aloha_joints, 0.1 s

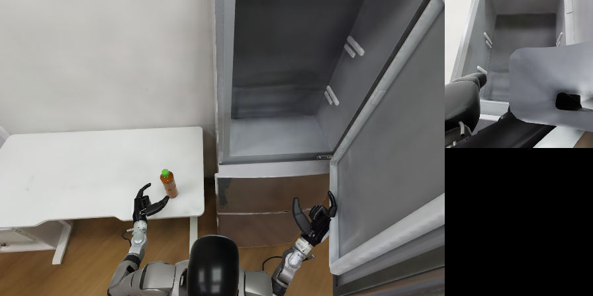R joints 14 -12 -40 -36 33 3 -10, 266 -333 366, 73 24 64, 23 -97 9, 101, tips -2 50 197, 2 171 199, -6 101 122, -28 105 122, -47 110 119. L joints 5 43 -24 19 -54 -26 17, 374 284 141, 84 -53 8, 54 84 -3, 101, tips 19 48 197, 23 168 201, 23 99 124, 44 101 121, 65 103 122. Camera -104 -36 1087, 62 3 -78, 6 -100 1
[0.091, 0.758, -0.416, 0.329, -0.934, -0.462, 0.293, 1.00, 0.019, 0.048, 0.197, 0.023, 0.168, 0.201, 0.023, 0.099, 0.124, 0.044, 0.101, 0.121, 0.065, 0.103, 0.122, 0.242, -0.214, -0.690, -0.628, 0.570, 0.052, -0.179, 1.00, -0.002, 0.050, 0.197, 0.002, 0.171, 0.199, -0.006, 0.101, 0.122, -0.028, 0.105, 0.122, -0.047, 0.110, 0.119]

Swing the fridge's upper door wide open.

[0.075, 0.750, -0.426, 0.362, -0.906, -0.472, 0.297, 1.00, 0.019, 0.048, 0.197, 0.023, 0.168, 0.201, 0.023, 0.099, 0.124, 0.044, 0.101, 0.121, 0.065, 0.103, 0.122, 0.252, -0.226, -0.704, -0.614, 0.592, 0.057, -0.163, 1.00, -0.002, 0.050, 0.197, 0.002, 0.171, 0.199, -0.006, 0.101, 0.122, -0.028, 0.105, 0.122, -0.047, 0.110, 0.119]
